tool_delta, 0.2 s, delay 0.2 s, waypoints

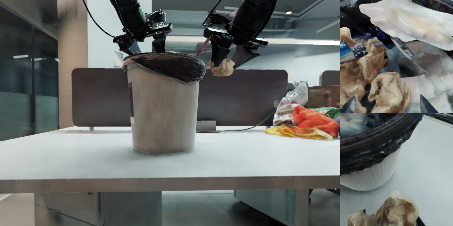R 127 -99 449, -29 68 67, 92 0 40, 45. L -49 -141 524, 34 64 69, 90 0 -45, 60. Camera 122, 0 2 100, 100 0 0

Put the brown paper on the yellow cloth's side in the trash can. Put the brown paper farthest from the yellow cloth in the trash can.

R543478458502496501455 L508495447501500499502
